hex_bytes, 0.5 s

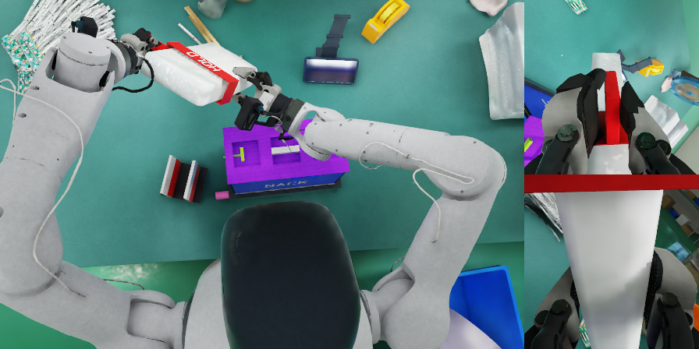R -68 921 369, -85 0 53, 43 -58 69, 44. L -234 860 419, 27 79 55, 41 -61 68, 11. Camera 1279, 0 99 16, 100 0 0

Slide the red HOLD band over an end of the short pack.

800800800800800800CA27F47FB8B37F17E97F2FFF
